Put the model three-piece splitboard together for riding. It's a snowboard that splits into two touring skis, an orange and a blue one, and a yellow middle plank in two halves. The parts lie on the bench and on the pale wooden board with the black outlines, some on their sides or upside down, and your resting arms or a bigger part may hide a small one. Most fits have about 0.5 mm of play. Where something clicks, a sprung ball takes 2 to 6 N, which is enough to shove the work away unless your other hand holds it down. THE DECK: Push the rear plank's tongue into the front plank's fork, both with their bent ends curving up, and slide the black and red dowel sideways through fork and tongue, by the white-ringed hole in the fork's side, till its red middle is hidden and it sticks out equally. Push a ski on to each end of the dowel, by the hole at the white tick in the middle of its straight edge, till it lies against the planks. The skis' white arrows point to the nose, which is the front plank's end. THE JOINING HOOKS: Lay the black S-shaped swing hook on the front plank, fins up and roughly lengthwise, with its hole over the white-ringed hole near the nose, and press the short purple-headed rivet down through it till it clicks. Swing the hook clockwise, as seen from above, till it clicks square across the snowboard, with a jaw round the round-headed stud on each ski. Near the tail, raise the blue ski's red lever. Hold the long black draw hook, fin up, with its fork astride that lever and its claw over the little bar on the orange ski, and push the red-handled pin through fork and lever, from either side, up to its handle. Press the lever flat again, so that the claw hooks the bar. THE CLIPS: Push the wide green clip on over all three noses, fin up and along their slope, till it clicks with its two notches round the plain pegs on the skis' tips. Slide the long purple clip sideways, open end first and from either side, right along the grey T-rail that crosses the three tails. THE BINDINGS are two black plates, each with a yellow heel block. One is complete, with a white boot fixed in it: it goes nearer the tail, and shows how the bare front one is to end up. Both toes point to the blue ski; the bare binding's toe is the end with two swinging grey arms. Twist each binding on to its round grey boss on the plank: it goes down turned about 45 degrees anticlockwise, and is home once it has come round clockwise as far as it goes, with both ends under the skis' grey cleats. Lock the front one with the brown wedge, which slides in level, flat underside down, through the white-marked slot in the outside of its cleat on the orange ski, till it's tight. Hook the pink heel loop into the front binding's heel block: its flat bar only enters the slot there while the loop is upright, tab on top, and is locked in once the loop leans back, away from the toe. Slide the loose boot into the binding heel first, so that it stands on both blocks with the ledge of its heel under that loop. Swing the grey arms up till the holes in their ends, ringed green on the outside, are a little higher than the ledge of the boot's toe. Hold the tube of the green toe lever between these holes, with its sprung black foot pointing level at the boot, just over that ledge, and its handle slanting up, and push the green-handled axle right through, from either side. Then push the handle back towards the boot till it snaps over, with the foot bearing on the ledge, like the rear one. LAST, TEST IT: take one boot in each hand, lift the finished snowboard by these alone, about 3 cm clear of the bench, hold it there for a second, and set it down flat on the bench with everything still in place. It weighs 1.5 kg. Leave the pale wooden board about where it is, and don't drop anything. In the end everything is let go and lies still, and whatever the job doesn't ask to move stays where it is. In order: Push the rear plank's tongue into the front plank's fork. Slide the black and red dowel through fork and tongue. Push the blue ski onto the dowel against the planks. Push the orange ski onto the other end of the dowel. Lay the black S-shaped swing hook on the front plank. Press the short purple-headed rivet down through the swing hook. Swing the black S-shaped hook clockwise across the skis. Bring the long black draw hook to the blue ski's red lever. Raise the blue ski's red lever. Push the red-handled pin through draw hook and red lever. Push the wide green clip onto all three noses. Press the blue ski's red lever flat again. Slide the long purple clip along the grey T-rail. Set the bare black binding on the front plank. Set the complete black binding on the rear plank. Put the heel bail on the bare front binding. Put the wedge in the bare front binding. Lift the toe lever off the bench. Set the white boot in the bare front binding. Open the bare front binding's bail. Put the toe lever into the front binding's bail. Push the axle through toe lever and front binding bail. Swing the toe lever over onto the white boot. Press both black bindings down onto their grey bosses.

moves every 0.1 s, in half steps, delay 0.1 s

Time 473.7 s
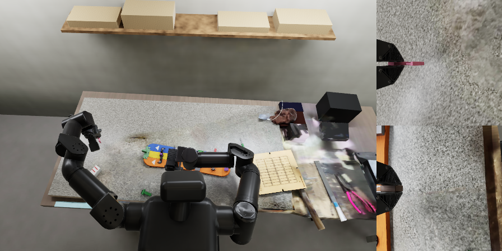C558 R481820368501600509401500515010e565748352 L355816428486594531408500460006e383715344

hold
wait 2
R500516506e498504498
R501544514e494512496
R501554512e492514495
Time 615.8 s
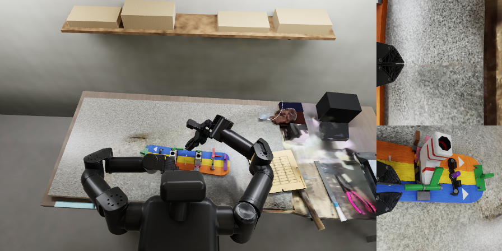C558 R498816407447584488509519598005e581739350 L478826366502598517400500507000e393747345

R498516494503496488495 L503522508
R492514497 L503514512
R494510500 L503506510
R492506501 L502502506
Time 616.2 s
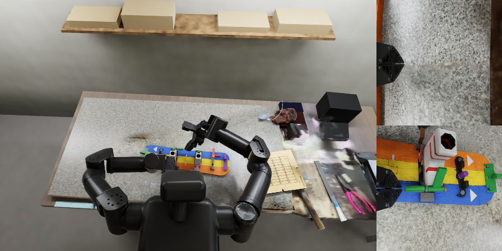C558 R497819406452587488508518598000e578738352 L478829367501599517400500507000e394748345

R492504503 L502500506
R492502501 L502500506
R492502501 L502498506
R490502501 L502498506
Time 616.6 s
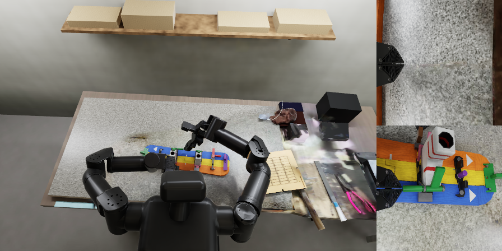C558 R496819407452587488508518598000e578738352 L478829368501599516400500507000e394747346

R500498500502500502514 L503498508
R512494499502500502506 L503498510
R512482501500500502508 L503498510
R504472506 L503498508
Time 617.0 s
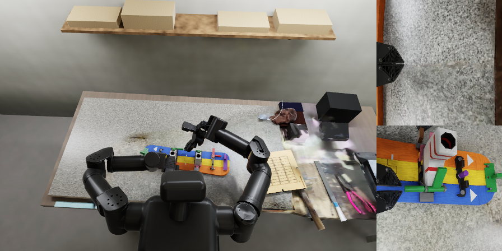C558 R498818406452587488508518598005e579738352 L478829369501599516400500507000e395747346

R498476506 L502498506
R500476506502500500512 L503498508
R502474504500500500511 L503498510
R500478506500500500508 L503496510
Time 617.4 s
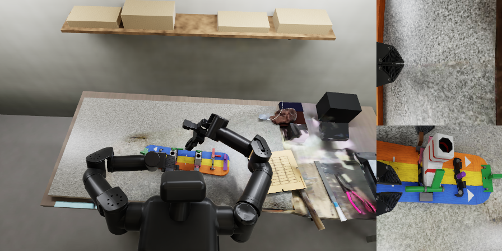C558 R498814407452587488508518598014e579736352 L478829369501599516400500508000e395747346

R500480506500500500512 L503496508
R500478504500500500510 L503496508
R500476506502500500507 L503496508
R500478504502500500512 L503496508
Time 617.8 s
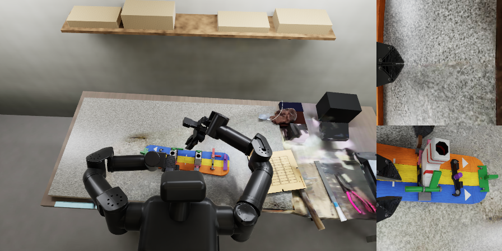C558 R498811408452587488508518598026e579734353 L478830369501599516400500508000e395747346

R500480504500500502511 L503496508
R500480504500500502508 L503496508
R500482506 L500498506
R500484504500500500510 L500498506
